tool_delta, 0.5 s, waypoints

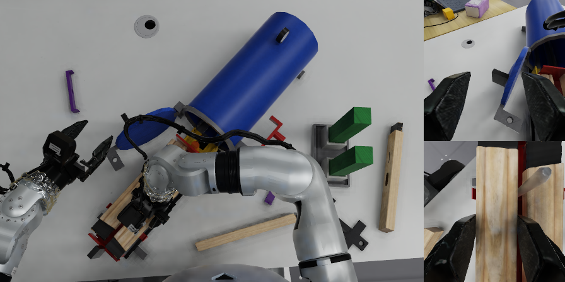R -127 736 26, -36 84 -40, -75 -1 66, 36. L -199 640 163, 47 42 78, 86 0 -52, 49. Camera 839, 0 97 23, 100 0 0

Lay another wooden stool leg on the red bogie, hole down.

R493499511500500500485 L500500500500500500501
